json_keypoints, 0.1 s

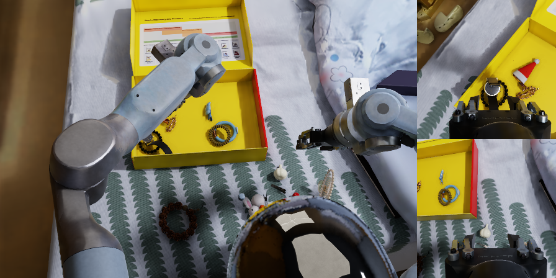R 420 -252 179, 31 15 -94, -18 -96 -22, 57. L 617 73 103, 11 36 -92, 48 -83 -27, 50. Camera -41 104 1223, 46 -12 -88, -25 -97 0
{"right": {"points": [382.6, -270.9, 291.1, 427.2, -215.2, 187.1, 413.6, -289.6, 170.3]}, "left": {"points": [603.7, 29.1, 213.8, 633.5, 43.6, 93.3, 599.7, 102.1, 112.4]}}

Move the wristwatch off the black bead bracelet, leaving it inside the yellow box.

{"right": {"points": [382.4, -270.8, 290.8, 427.2, -214.8, 186.9, 413.4, -290.0, 170.0]}, "left": {"points": [603.5, 29.9, 211.0, 633.4, 43.9, 90.3, 599.3, 102.9, 109.5]}}
